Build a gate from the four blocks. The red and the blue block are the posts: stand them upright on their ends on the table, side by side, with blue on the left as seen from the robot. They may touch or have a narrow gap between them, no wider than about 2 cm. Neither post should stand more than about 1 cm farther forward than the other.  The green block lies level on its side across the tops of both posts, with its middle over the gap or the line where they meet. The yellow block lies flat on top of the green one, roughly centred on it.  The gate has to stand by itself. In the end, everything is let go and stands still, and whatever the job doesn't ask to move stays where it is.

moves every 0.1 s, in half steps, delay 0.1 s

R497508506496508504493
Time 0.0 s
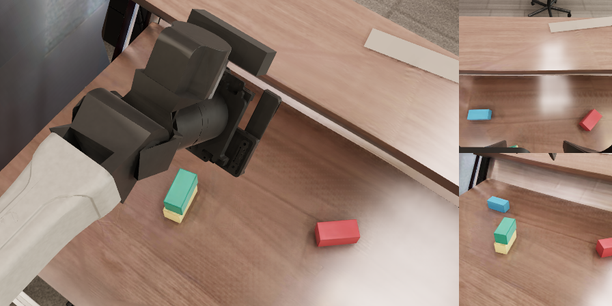C563 R495657335543570557581499441073

R491516513493516509493
R481538530487536524495
R473568543478554537500
R468586554477574549500
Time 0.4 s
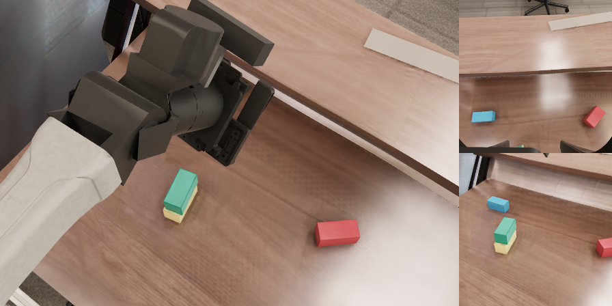C563 R493658338542574552576502435065

R466588558482588554500
R465582564490598555500
R462578571498604555500
R456578575505606558500
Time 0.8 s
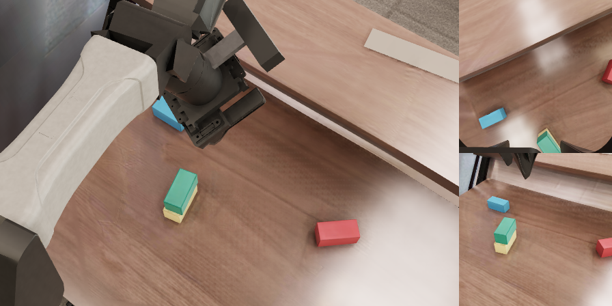C563 R487671347533591526544509411065

R451580578507608560500
R445578583512604565500
R440578587514602569500
R445572585516588567500
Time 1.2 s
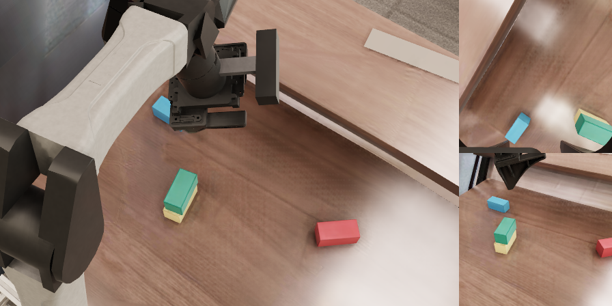C563 R482682359518597515491517402065

R453566584515576563500
R459562563508556553500
R464566540501542546500
R472564517494526535500
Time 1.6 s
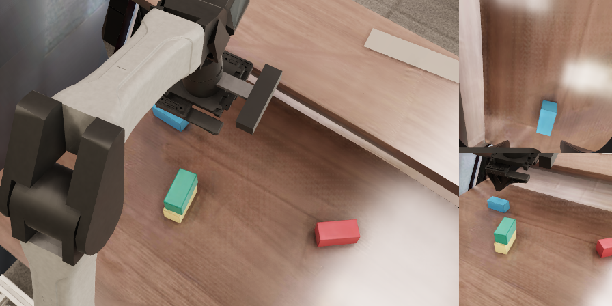C563 R477689371500597523454521414065

R478562501489516525500
R481558488486510518500
R484552486485506514500
R484546484487504512500
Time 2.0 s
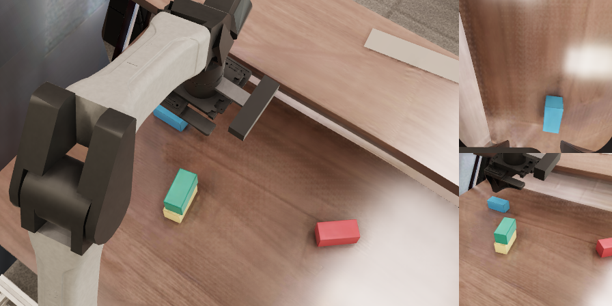C563 R476692375494597525445517418065

R486546483487502510500
R486546481487502510500
R486546481487502510500
R488540483487502510500
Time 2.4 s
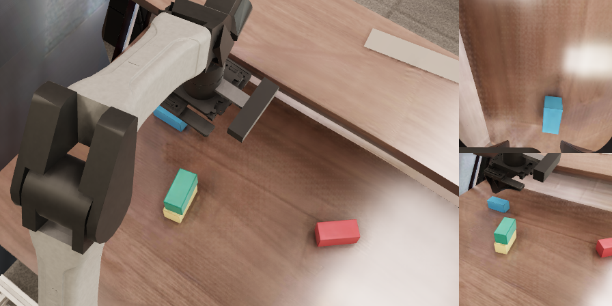C563 R475694374492597523444515418065

R493524489493500505500
R495508494
R498500496
hold
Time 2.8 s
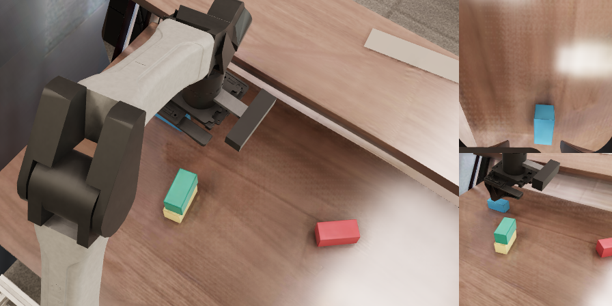C563 R474698373490598519444510418065

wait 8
R500514496496500502500
R499532494491502505500
R497550490487502506500
R495564491485500508500
R497554492487500506500
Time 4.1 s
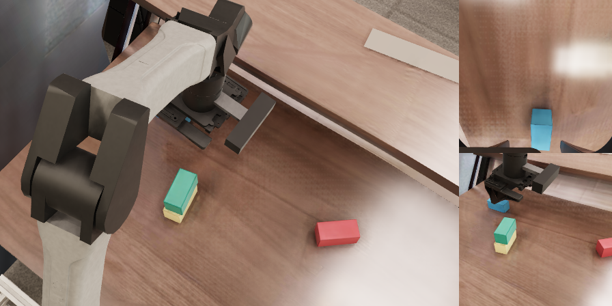C563 R474702372488598516443506418065

R499538494491500505500
R500522498494500503460
R500514500498500500460
R500510500498500500460
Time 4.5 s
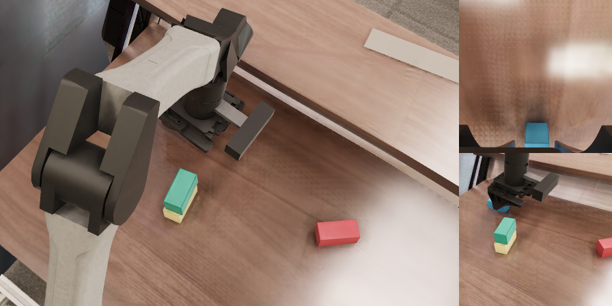C563 R473706371486598512443502418040

R500512500498500500471
R502512500498500500476
R502512500498500500476
R500512500498500500476
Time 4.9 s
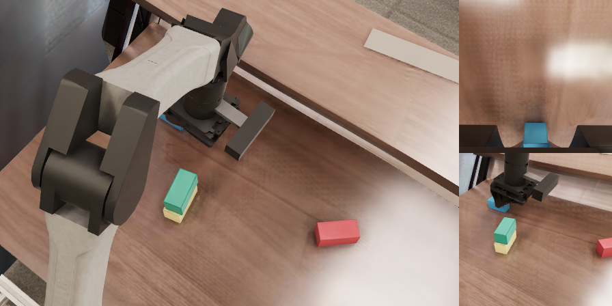C563 R473706371486598512443502418025

R500496502500500498490
R502480504504500496490
R498462502494484479490
R492444501485470459490
R495432513485448437490
R503432526487432425490
R516444520491424419490
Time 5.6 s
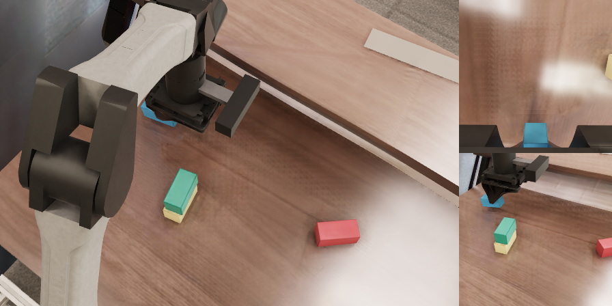C563 R469700370500600501459501409025

R528458517494418414490
R535464510500418413490
R535458504506418413490
R529446493511426416490
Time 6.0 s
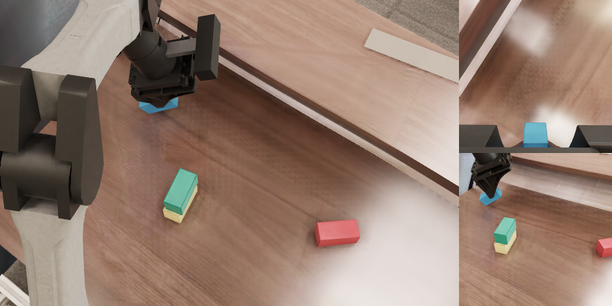C563 R468700375537592509502509400025

R527434493515430420490
R523436491518440426490
R519444486514446430490
R514454482511454436490
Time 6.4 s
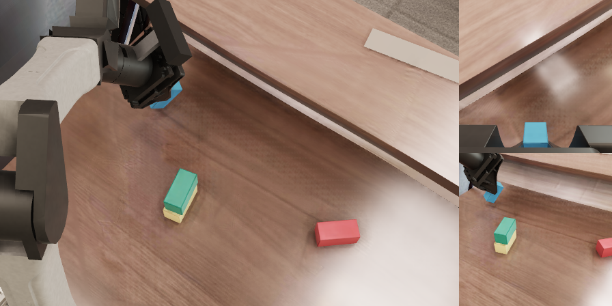C563 R470696378559570541542517411025

R512460483511458440490
R508464485514464444490
R504466483514468448490
R500472484513472452490
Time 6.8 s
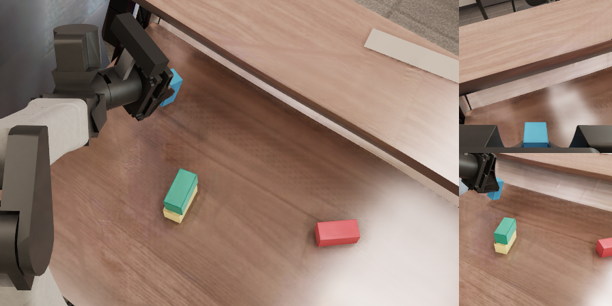C563 R470694378564544563564515425025

R500474486513474454490
R499478490514478460490
R495492491506480467490
R491514493497482474490
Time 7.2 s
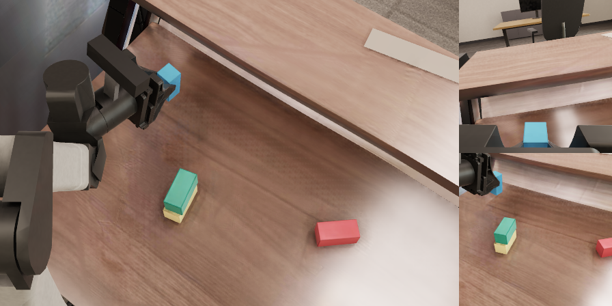C563 R471690377563520575575512435025

R489518495498484480490
R490514501496488486490
R492514501495490491490
R492506503497494494490
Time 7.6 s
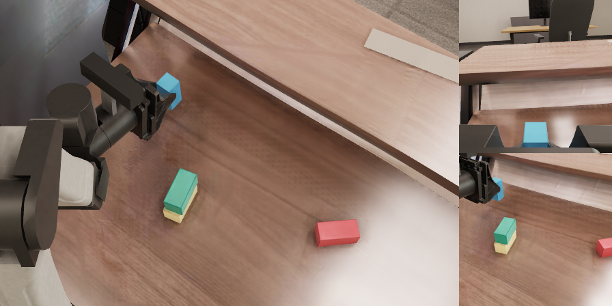C563 R471694375560516579579504439025

R494496505500494496490
R494492505
R495488507
R496488504
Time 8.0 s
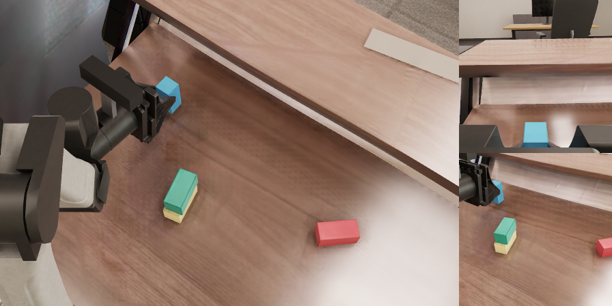C563 R470696375559516579580502440025

R496488504
R496488504
R496488504
R498490504
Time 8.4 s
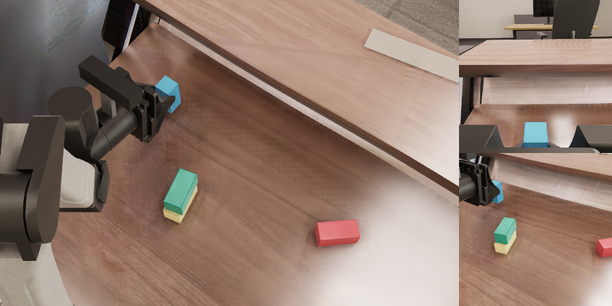C563 R470696375558516580581501441025

R498490504
R498492502
R498492502
R498492502
R498492502
R498492502
R500492502
R500494502
R500494502
R500494502
R500494502
R500494502
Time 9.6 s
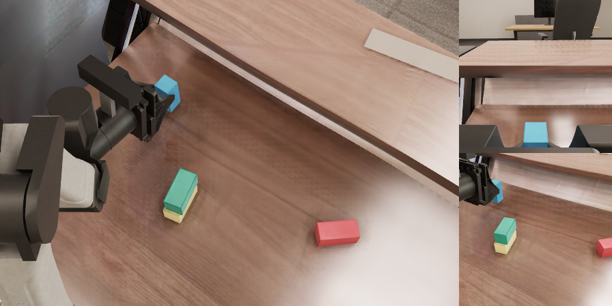C563 R470695376558516580581501441025

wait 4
R500512500496502500490
R500526498492502501490
R500534496490500499490
R500542496488500499490
R500542496488500499490
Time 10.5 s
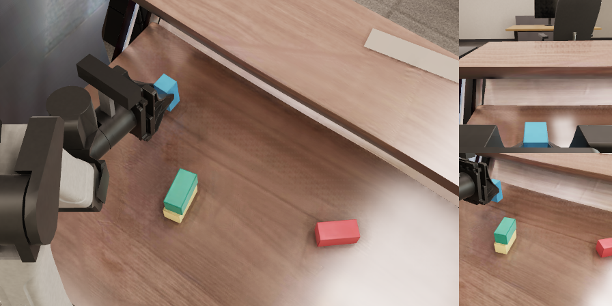C563 R469695376558516580581501442025

R500538496490500499490
R500532498492500501540
R500530498492500501540
R500528498492500501538
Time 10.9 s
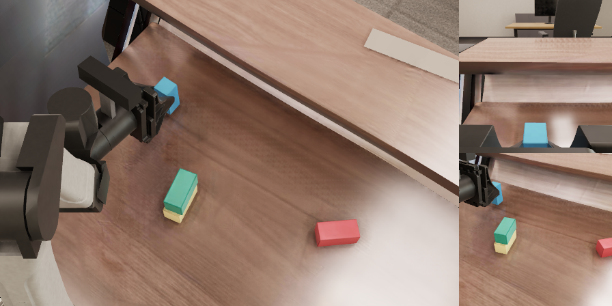C563 R469697375558517580581500442038

R500528498492500501516
R500522498
R500514500
R500506500
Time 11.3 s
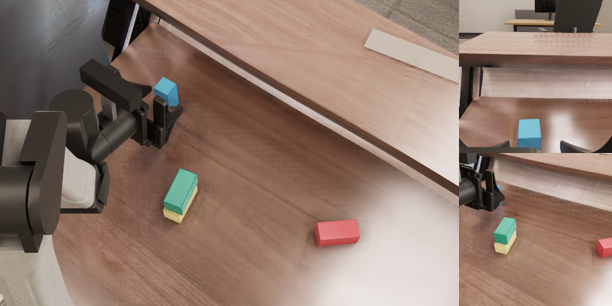C563 R469700375558519580581499442065

hold
hold
R500484504506500499500
R501470506510500501500
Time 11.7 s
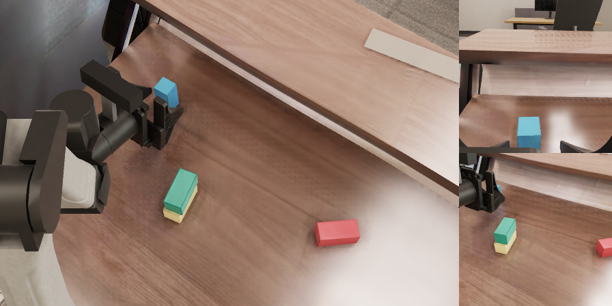C563 R469700375558520579581498442065

R512438499514504500500
R525404489520508500500
R564386458520522500500
R598396426514534502500
R631444396505546506500
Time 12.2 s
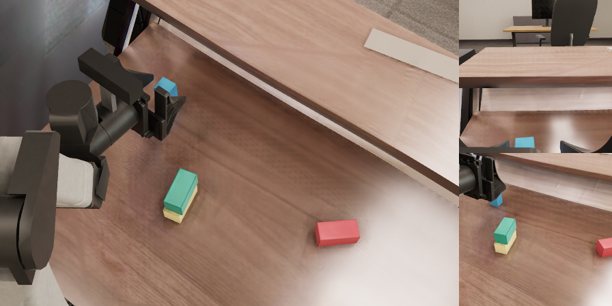C563 R474688373561515578579502438065

R639486379499552508500
R638512373497552510500
R634518372497552512500
R632514372499552512500
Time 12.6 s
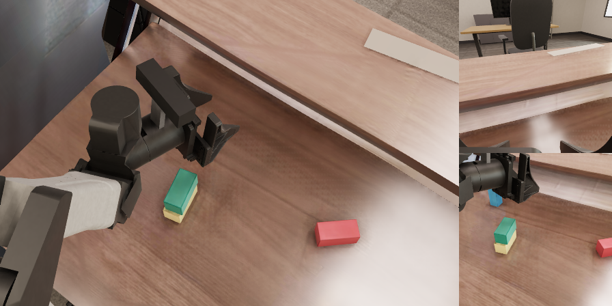C563 R497685357578520559559503420065

R629510377503552512500
R621512379503548512500
R618508388505546511500
R602504408509538509500
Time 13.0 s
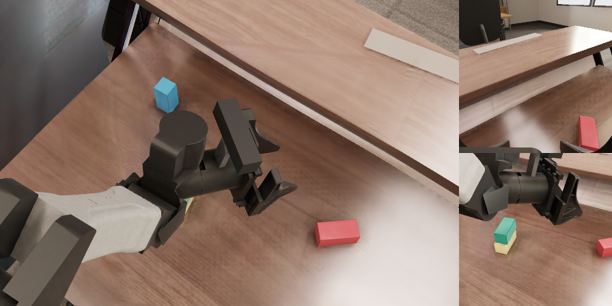C563 R519689335591528531531503405065

R593500429511532507500
R567514448505522509500
R548524460501516510500
R526522479501508508500
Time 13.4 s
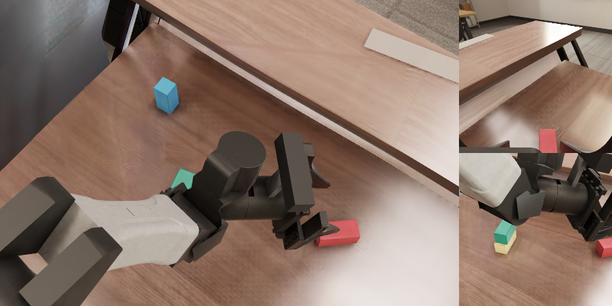C563 R533692323594532514513506401065

R513520490501504506500
R506512495
R506504497
R506500495
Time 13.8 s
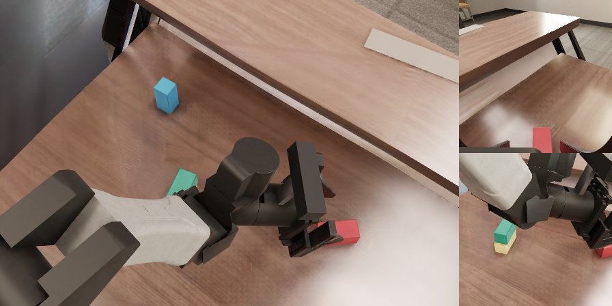C563 R535695321593536512511505401065

R506498495
R506496495
R506496495
R507496495
R506496495
R504496498
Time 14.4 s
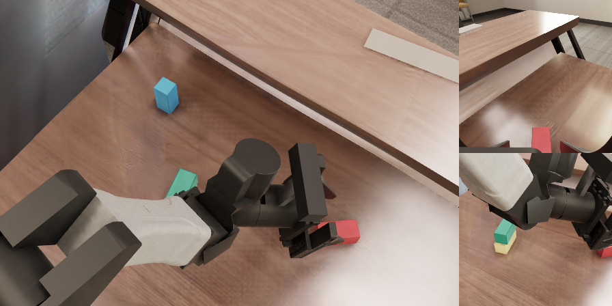C563 R535696321593536512510506401065

R502496500
R502496502
R502496502
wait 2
R500518498496500502500
R497538494491500507500
R495556491487500512500
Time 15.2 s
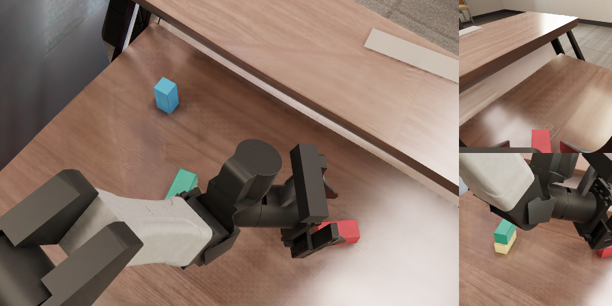C563 R536696321593536512510506401065

R490562487485500514500
R493546489489500511500
R493530493493500507500
R495516494494500505460
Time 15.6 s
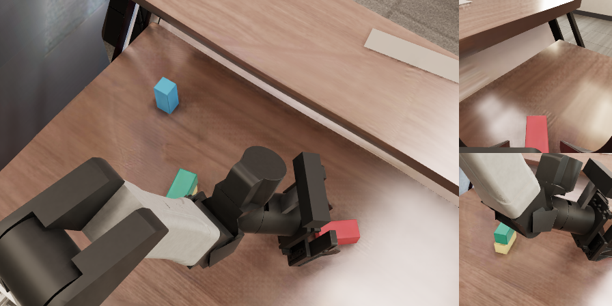C563 R535704320590542509510501400065

R496512496496500502460
R498508496496500502460
R496508496496500502471
R496508496496500502475
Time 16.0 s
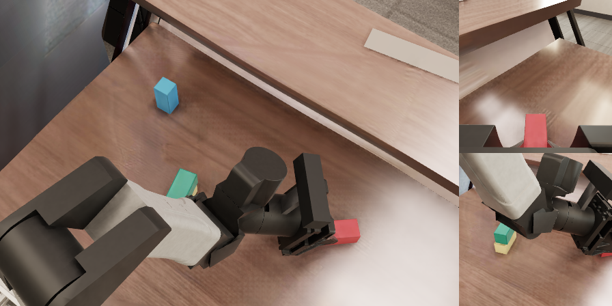C563 R535705320590542509510501400026

R496508496496500502475
R496508496496500502475
R498494498498500500490
R498478502502500498490
R486464516505502506490
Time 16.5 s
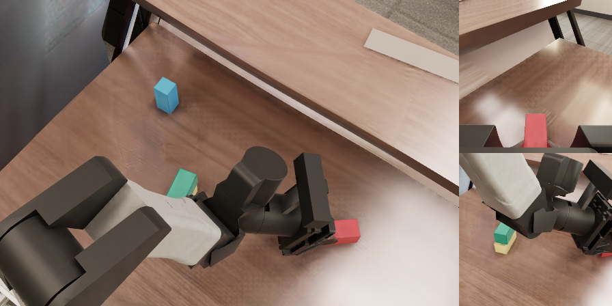C563 R535705320590542509510501400026

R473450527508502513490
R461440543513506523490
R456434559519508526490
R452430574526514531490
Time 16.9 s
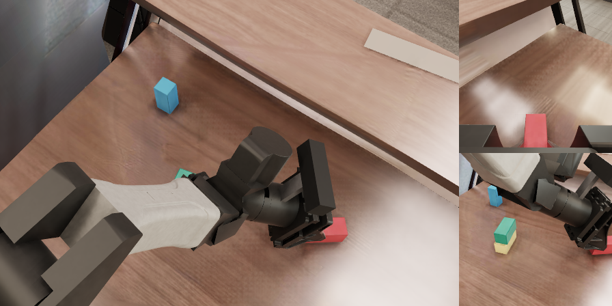C563 R529703321582557505508496400026

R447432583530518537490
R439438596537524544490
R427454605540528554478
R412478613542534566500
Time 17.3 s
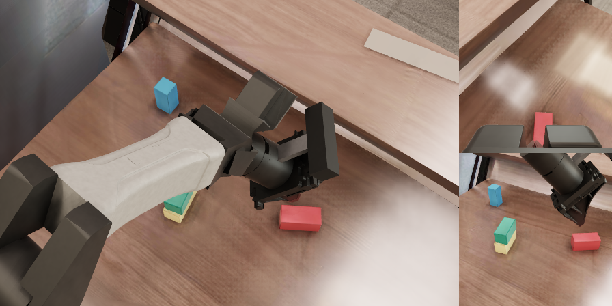C563 R519694330564576500500501400000

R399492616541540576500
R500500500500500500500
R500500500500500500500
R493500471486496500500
